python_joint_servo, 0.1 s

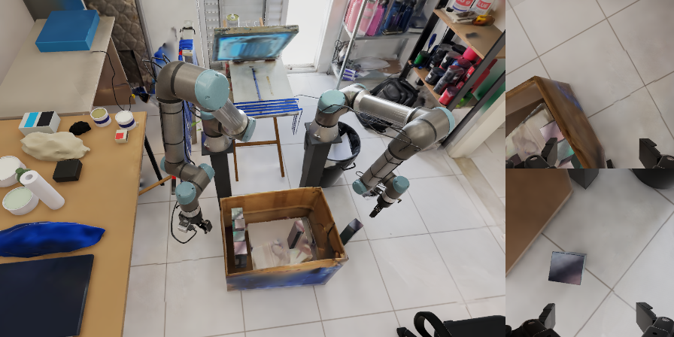R joints -65 -19 120 -186 -91 -14, -313 -568 -347, 6 6 -100, 64 -77 0, 88. L joints 236 -59 135 -166 -90 175, -421 399 -106, -1 0 -100, 48 88 0, 87. Camera -1037 220 1119, 60 -7 -79, -12 -99 0
right.servo_j([-1.127, -0.326, 2.086, -3.244, -1.597, -0.249])
right.gripper.move(0.088)
left.servo_j([4.123, -1.033, 2.356, -2.897, -1.566, 3.054])
left.gripper.move(0.087)

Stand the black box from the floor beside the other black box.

right.servo_j([-1.262, -0.069, 1.964, -3.379, -1.598, -0.261])
left.gripper.move(0.088)
